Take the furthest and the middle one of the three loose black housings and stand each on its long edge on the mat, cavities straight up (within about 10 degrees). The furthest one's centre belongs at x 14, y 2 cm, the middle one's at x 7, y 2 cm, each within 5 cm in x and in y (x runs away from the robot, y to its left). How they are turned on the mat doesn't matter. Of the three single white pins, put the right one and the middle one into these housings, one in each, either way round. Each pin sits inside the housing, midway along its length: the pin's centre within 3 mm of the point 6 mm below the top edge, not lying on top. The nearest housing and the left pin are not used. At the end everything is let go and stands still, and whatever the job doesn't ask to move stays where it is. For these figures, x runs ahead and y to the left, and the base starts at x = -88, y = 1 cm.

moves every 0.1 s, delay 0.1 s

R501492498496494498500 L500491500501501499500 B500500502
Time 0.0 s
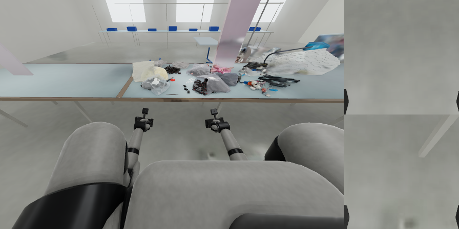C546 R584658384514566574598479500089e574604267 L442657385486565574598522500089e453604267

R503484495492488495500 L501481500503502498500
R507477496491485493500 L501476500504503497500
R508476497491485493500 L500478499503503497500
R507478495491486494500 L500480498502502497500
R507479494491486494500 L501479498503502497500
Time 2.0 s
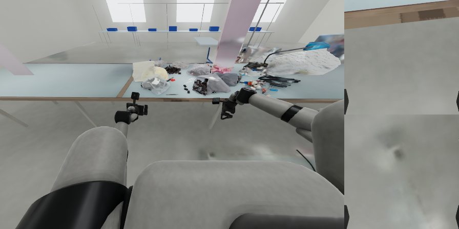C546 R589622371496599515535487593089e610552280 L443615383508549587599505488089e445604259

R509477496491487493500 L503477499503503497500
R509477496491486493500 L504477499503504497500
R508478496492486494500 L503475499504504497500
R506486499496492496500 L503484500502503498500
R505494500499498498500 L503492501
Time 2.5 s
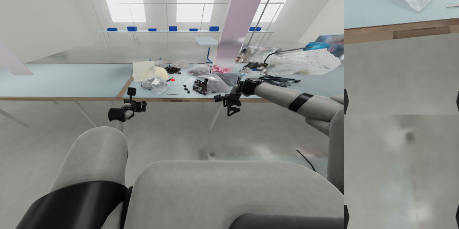C546 R591613368502600500511499599089e610543282 L444606382514545588599500484089e444604259

R504500499 L503496501
R503501499 L503496501
R504501499 L503496501
R503501499 L503496501
R502501499 L502497501
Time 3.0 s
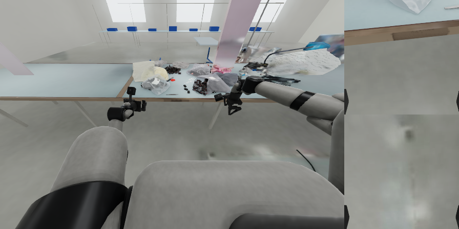C546 R592611369504600500510500600089e610542282 L444605382515545588599500484089e444603259

L502498500
hold
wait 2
B505499504
B510498507
B514497508
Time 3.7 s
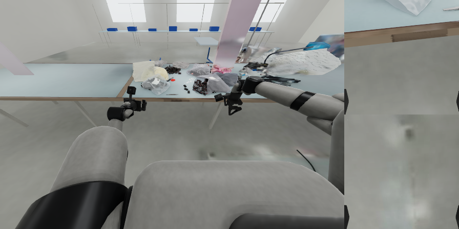C546 R592611369504600500509500600089e610542283 L444605383515544588599500483089e444603259

B517497509
B519496510
B519496510
B519496510
B519496509
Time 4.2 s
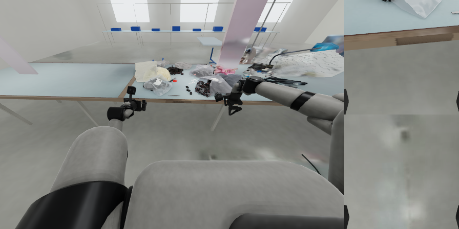C545 R593611372504600500510500600089e610542285 L445604386515544588599500483089e444603263

B519496509
B519496510
B519496510
B519495510
B519495509
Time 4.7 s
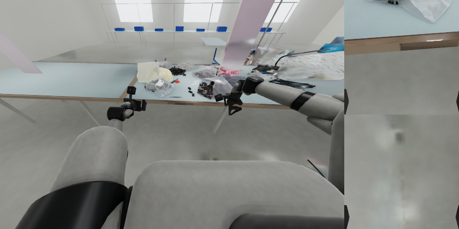C545 R593611363504600500510500600089e611542277 L445604377515544588599500483089e445603254

B519495509
B519496509
B519496510
B519496510
B519496510
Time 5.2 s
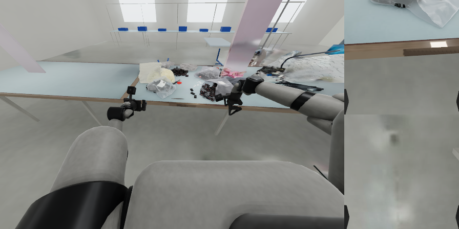C546 R593612369504600500508500600089e611543283 L444605381514544588599500484089e445604258

B519496510
B519496509
B519495509
B519495509
B519495510
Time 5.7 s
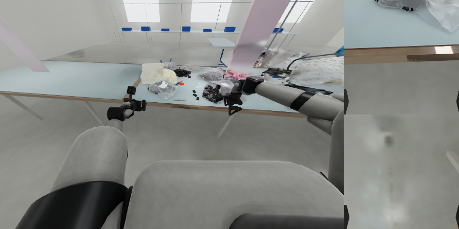C545 R596611368504600500509500600089e613542281 L448604382515544588599500483089e448603258

B519496510
B519496510
B519496510
B519496509
B519495509
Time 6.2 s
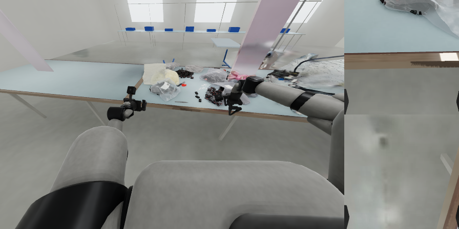C545 R592610371504600500510500600089e609541284 L443603384515544588599500483089e443602261

B519495510
B519495510
B519496510
B519496509
B519496509
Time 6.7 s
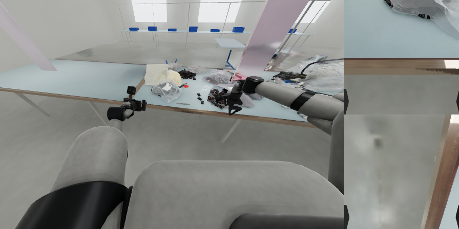C546 R595613370504600500508500600089e613544284 L446606382514544589599500484089e448605259

B519496510
B519496509
B518495510
B518495510
B518495509
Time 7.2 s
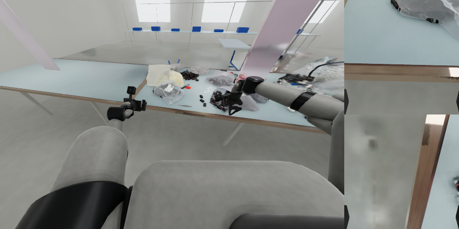C545 R593614374504600500509500600089e610545288 L444607388515544588599500483089e444606264

B519496510
B519496510
B519496510
B519496510
B519496509
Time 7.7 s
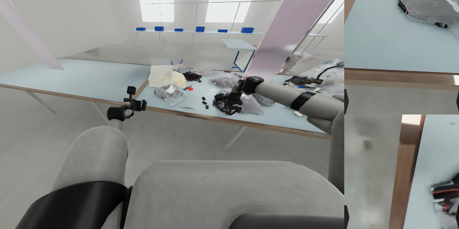C547 R597608366504600500510500599089e613539279 L448601381516544588598500482089e447600258

B519496509
B519496509
B519496510
B519496510
B519496510
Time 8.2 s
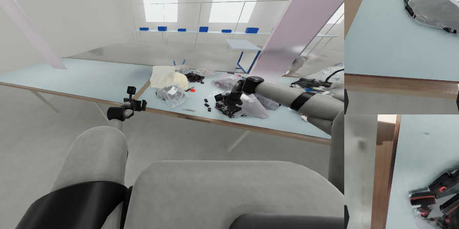C545 R593610369504600500511500599089e609541282 L445604385516544588598500482089e443602261

B519497509
B519497509
B519497510
B519497510
B519497510
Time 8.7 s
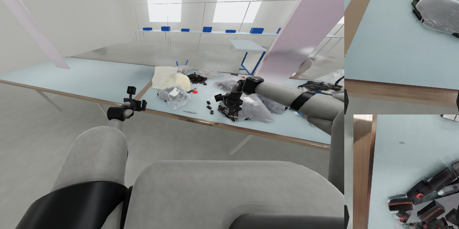C545 R589613367504600500509500600089e607544281 L440606380514544588599500484089e441605256

B519497509
B519497509
B519497509
B519497510
B519497510
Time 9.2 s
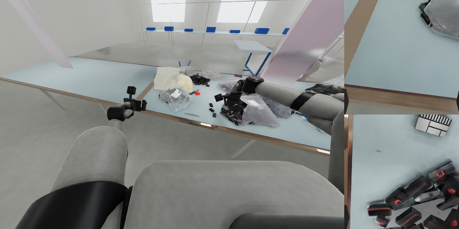C545 R591610370504600500510500599089e607540284 L443603385516544588598500482089e441602262

B520497510
B520497510
B520497509
B519497509
B519497509
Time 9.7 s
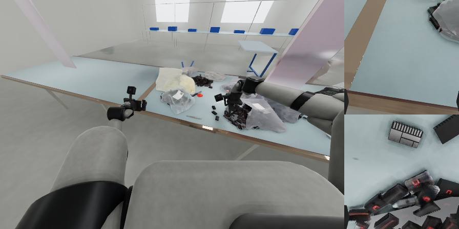C546 R591611366504600500511500599089e607542279 L443604382516544588598500482089e441603258

B519497510
B519497510
B519497510
B519497510
B519497509
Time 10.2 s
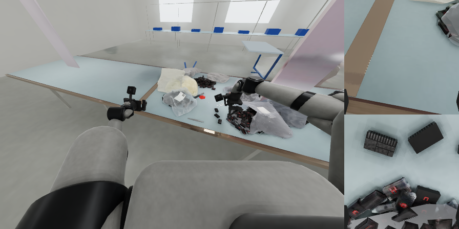C545 R594611371504600500509500600089e612542284 L446605383515544588599500484089e446603260

B519497509
B519497509
B519497510
B519497510
B520497510
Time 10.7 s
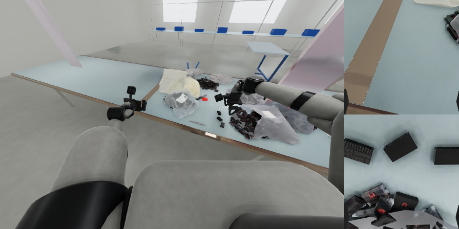C546 R588609369504600500510500600089e605540282 L440602382515544588599500483089e439601259

B520497510
B520497509
B519497509
B519497509
B519497510
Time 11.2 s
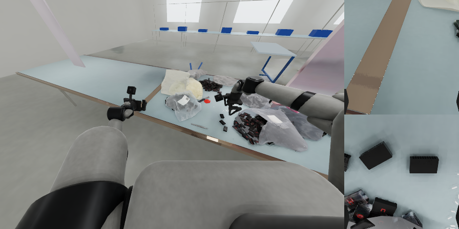C546 R592613367504600500509500600089e610543280 L443606380514544588599500484089e444605256

B514498507
B510499504
B505499502
hold
hold
